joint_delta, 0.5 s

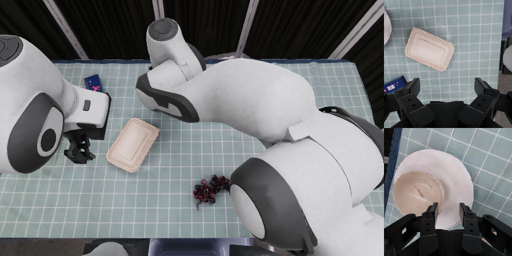R joints 20 34 12 -100 -13 141 60, 599 117 115, 14 6 -99, -89 -42 -15, 35. L joints 0 -41 1 -154 0 113 44, 326 257 297, -1 -1 -100, -100 -3 1, 85. Camera 156 1 867, 36 2 -93, 8 -100 0

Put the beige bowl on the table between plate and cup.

R499524500532503491495501
